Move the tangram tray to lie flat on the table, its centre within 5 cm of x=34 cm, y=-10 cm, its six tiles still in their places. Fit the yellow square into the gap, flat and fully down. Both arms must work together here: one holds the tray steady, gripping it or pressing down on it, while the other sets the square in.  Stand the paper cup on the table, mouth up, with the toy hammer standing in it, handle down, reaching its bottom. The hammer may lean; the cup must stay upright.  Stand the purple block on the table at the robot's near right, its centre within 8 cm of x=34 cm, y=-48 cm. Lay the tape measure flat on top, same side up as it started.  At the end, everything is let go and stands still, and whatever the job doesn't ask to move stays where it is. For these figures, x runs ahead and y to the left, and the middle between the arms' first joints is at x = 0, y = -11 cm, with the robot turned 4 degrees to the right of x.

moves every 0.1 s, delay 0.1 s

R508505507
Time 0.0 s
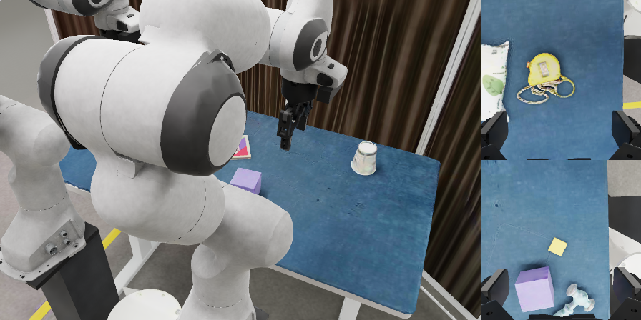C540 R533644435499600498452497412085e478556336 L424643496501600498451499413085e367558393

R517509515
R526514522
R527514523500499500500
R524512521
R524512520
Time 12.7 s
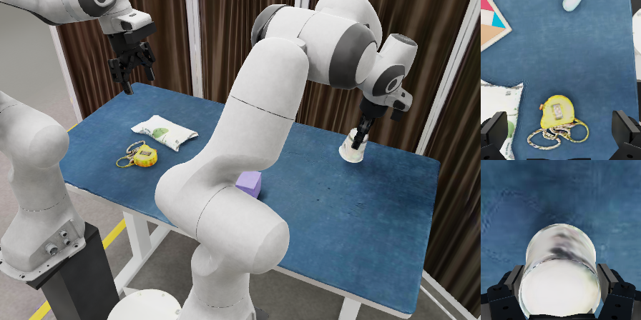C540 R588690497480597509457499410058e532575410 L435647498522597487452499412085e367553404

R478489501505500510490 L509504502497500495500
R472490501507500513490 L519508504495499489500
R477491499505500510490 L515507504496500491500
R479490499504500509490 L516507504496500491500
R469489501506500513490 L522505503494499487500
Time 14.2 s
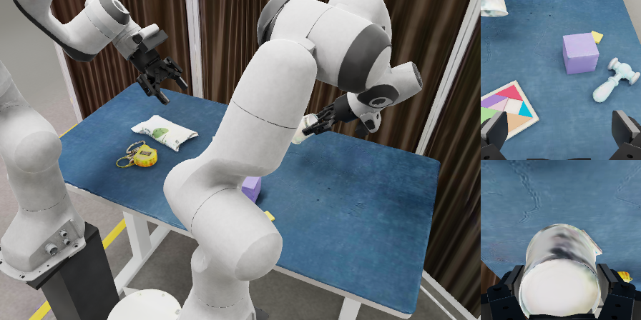C540 R549677499429561533457499410058e534570401 L461656503569564465455500411085e380550433

R477494499505500509490 L518511506495499490500
R471489501506500513490 L523504505494499486500
R475492499505500511490 L517505505495499489500
R478495500505500510490 L517511506495500490500
R471490502506500513490 L524503505494499486500
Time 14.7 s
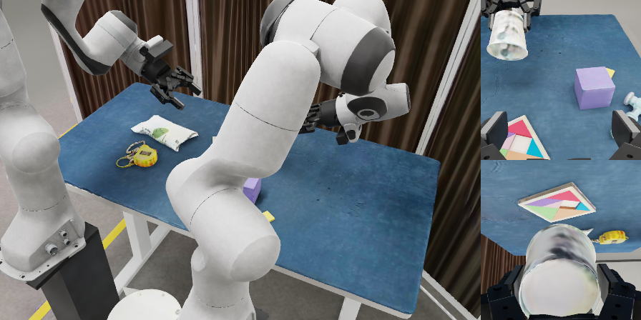C540 R537674500419545538457500410058e535570400 L470661505579547461455500410085e393553446

R476493500505499510490 L518504504495499488500
R478496500505500509490 L517512506496500490500
R474490501506500513490 L521503506494499487500
R476494500505500511490 L517504505495499489500
R481498500504500508490 L514510505496500491500
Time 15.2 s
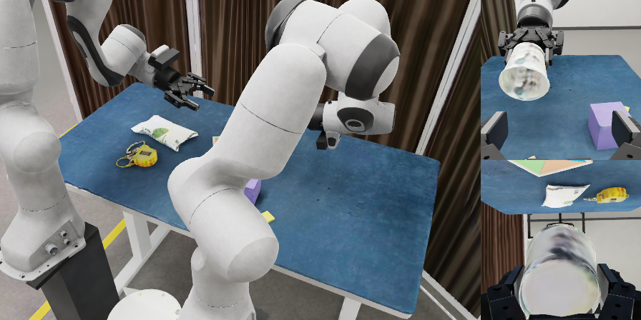C540 R523671500412522541458499409058e537572400 L481666507587525458456500410085e404558457

R483492501504500508490 L514500504496499490500
R479492500504500509490 L515502506496499490500
R484498500503500506490 L511508503497499494500
R489496500502500505490 L509502502497500494500
R492495499502500504490 L507499503498500495500
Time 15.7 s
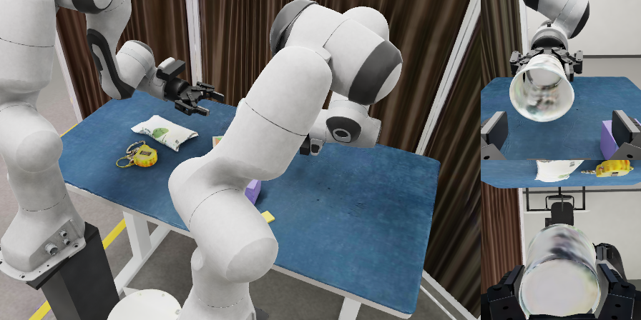C540 R515669500410509542457500410058e539574401 L487667508590510457457500410085e412565466

R491496499502500504490 L506502503498500495500
R492498499502500504490 L507502502498499496500
R493498500502500503490 L506500502498499496500
R493497500501500503490 L505501503499499496500
R492497500501499503490 L505501503499500496500
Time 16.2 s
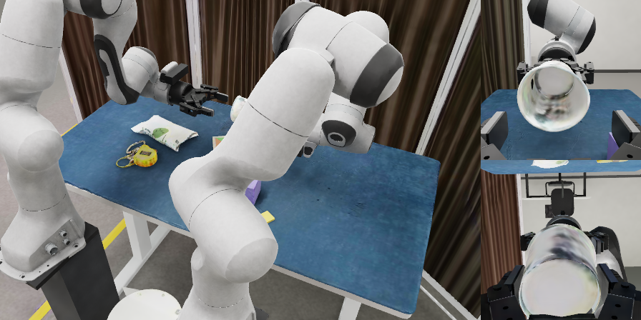C540 R511668500410502543457500410058e540575401 L490668509591503458458500409085e414569469

R495498500 L504501502
R498499500
L500498501
R500498499 L499498500
R500498499 L499498500
R500498499
R499498499
R499498499
hold
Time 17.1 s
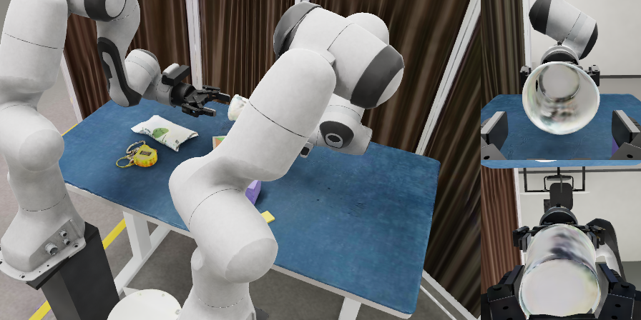C540 R510667501409500542458500409058e541575402 L491668510590500457457500410085e415570470

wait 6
L508498496
L515496492
L514497493
L511499495
L508500497
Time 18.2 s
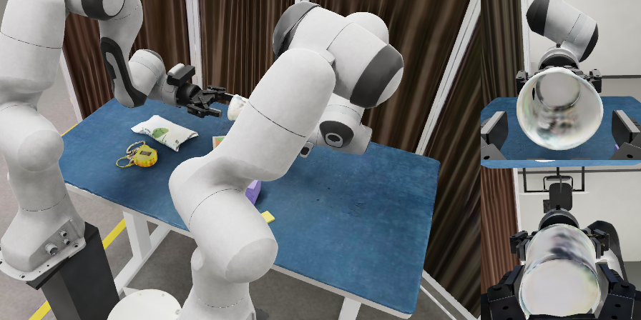C540 R510667500409501542458500409058e540575402 L496667507590500457457500410085e416569469

L510499496
L509499497
L506499498
L505500498
L507501497
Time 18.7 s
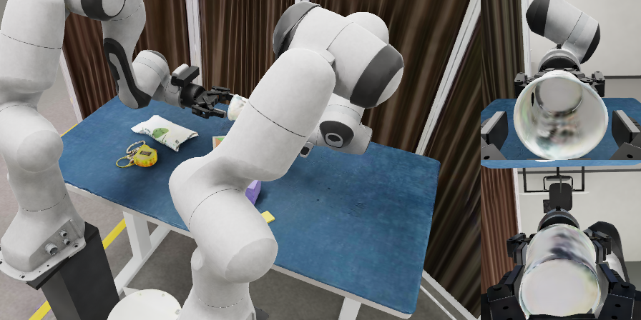C540 R510667500409501542458500409058e540575402 L499667505590500457457500410085e416569468

L508500497
L506500498
L504500500500500500460
L502500500499500500460
L502500500499500500460
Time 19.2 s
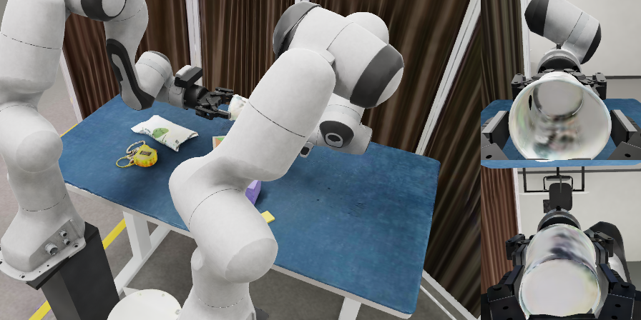C540 R510667500409501542458500409058e540575401 L502667504591500457457500409072e417569467

L502500500500500500460
L501500500500500500460
L501501500500500500460
L501501500500500500460
hold
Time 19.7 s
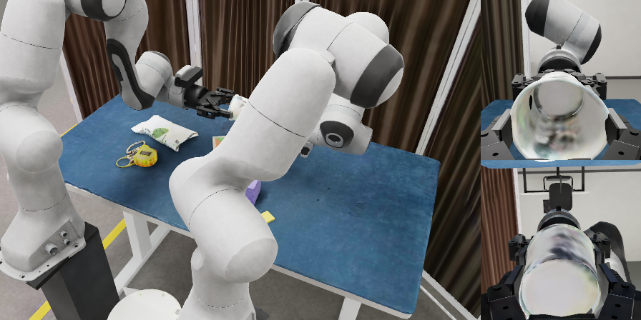C540 R510667500409501542458500409058e540575401 L502667504591500457457500409070e417569467

R500500500500500500527
R500500500500500500527
R501500500500500500527
R503501499500500500521
R512501495500501500513
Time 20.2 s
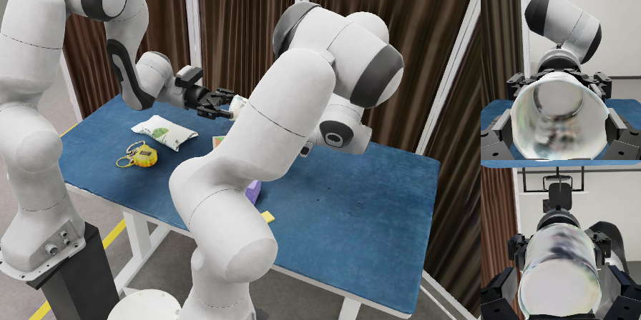C540 R510667500409501542458500409081e540575401 L502667504591500458458500409070e417569467

R520501491
R520500489498500496500 L487502502502500504490
R513501491496499491500 L475504504504500509490
R503501494495499487500 L464504505505500512490
R501502493495500486500 L463502503505500512490
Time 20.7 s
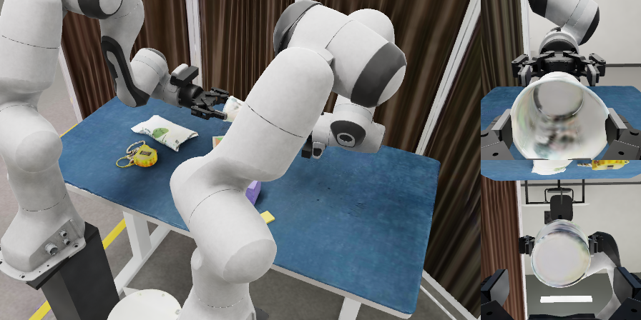C540 R517668497410512542458501409085e538572398 L494668506590512458458500409070e414566465

R502504492495500489500 L470504501505500511490
R502504490495500489500 L470505502505500511490
R501504490495500488500 L468505503505500512490
R500504490495500489500 L468505503505500511490
R498503489495500489500 L468503502505500511490
